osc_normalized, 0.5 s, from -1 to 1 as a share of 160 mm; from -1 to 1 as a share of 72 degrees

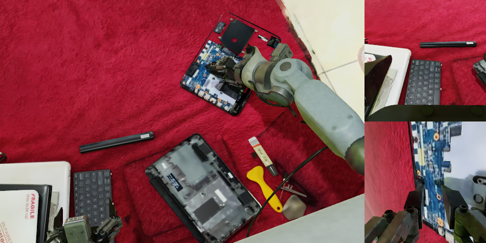R 580 -201 26, 58 42 -70, -57 -41 -72, 23. L 302 202 218, 81 -14 -57, -15 -99 2, 101. Camera 107 56 1186, 29 -11 -95, -34 -94 0

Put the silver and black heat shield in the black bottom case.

[-0.128, -0.134, -0.002, 0.000, 0.000, 0.000, 0.54, 0.000, 0.000, 0.000, 0.000, 0.000, 0.000, -1.00]
